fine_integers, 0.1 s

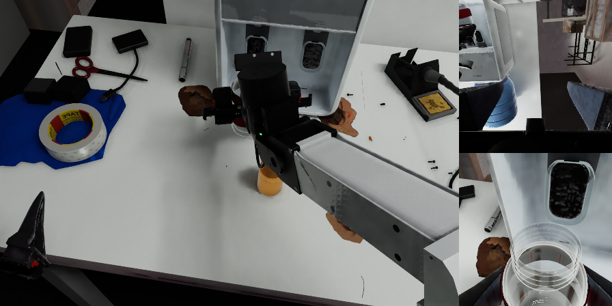R 543 53 115, 83 31 -46, 33 -94 -3, 61. L 244 303 200, 100 -3 0, 3 100 6, 88. Camera 70 -3 611, 56 11 -82, 19 -98 0
54346,5280,11461,-24875,-4021,-15124,6067,24385,30298,20013,704,15733,251,8780

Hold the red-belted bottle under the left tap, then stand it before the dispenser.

50172,6440,11774,-24588,-3728,-15713,1963,24383,30297,20028,705,15728,251,8780
